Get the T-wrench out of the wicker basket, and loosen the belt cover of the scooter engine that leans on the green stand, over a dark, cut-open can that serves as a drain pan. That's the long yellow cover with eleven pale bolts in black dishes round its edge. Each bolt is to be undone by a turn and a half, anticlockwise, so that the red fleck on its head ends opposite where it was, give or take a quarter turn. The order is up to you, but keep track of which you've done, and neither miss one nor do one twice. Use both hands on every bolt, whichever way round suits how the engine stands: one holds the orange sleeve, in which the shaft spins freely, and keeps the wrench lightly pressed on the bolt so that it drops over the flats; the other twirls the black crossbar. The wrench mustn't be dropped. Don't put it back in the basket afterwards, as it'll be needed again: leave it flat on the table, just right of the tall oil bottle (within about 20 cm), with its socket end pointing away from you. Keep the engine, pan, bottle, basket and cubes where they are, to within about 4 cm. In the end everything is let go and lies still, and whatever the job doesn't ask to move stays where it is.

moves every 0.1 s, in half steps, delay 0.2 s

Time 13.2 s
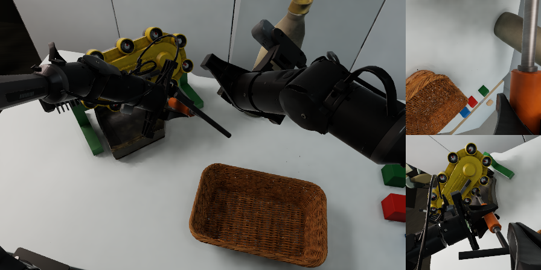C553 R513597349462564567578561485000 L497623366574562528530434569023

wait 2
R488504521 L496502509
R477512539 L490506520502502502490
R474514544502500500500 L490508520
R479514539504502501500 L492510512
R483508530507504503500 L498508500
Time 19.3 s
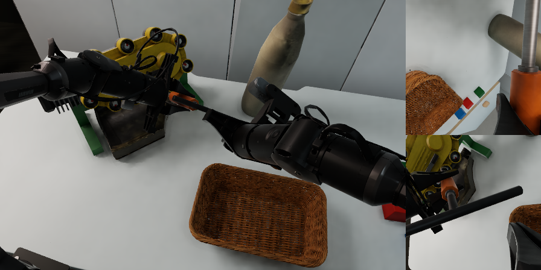C553 R517615336467573561581555478000 L498620367574561530527433569023

R523410589512496508500 L564508527
R492426597509498506500 L537518532
R466446598507498503500 L511526535
R468474565 L499522518501506504490
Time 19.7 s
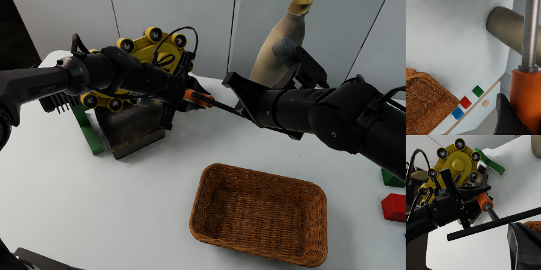C553 R520601343461566565578561485000 L506621369574561529528433569023

R486492533 L499510506502506502490
R502502510 L505498495
R505502503 L508494490502506500490
R505500503 L510494488
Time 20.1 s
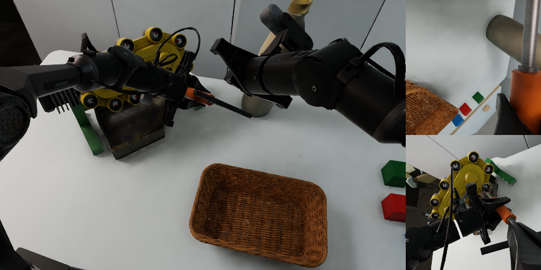C553 R516594356460564566577562487000 L506625375573562530529434569023

R505502503 L508494488
R505500503 L508494490
L508494490
L507496493
L503498493
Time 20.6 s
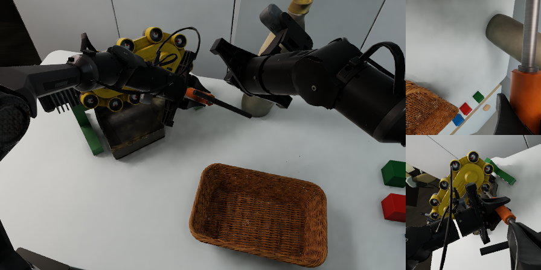C553 R516594356460564566578562487000 L506625375573562529529433569023

L502498498
hold
hold
R494508509 L496500503
